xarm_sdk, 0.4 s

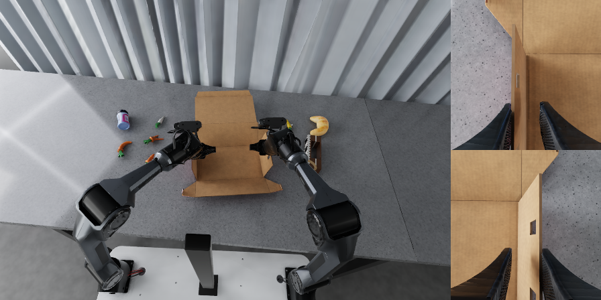R 418 -187 88, 48 4 -88, 8 -100 0, 24. L 389 73 86, 46 6 -88, 12 -99 0, 24. Camera -100 -31 834, 56 -1 -83, 3 -100 3
right.set_servo_cartesian([418.2, -187.0, 88.0, -180.0, -28.7, 4.7])
right.set_gripper_position(206)
left.set_servo_cartesian([389.0, 72.9, 85.8, -179.7, -27.9, 6.7])
left.set_gripper_position(203)

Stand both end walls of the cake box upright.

right.set_servo_cartesian([415.4, -184.2, 88.1, -180.0, -28.2, 5.8])
right.set_gripper_position(75)
left.set_servo_cartesian([386.5, 71.0, 85.4, -180.1, -27.7, 5.9])
left.set_gripper_position(78)
